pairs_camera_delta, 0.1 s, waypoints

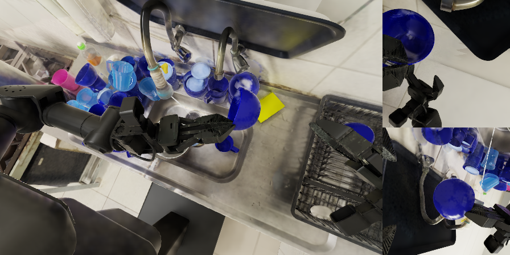R 245 -26 378, -64 -69 34, -45 -3 -89, 94. L 89 -3 405, 97 -14 -21, 0 83 -56, 2. Camera 866, -16 -25 -95

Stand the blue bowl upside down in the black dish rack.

R: position x=-40 y=-7 z=-21 rotation rx=+4.3 ry=-8.1 rz=-3.7 grip=+1 | L: position x=+13 y=+3 z=-46 rotation rx=-0.5 ry=+9.5 rz=+1.2 grip=-2
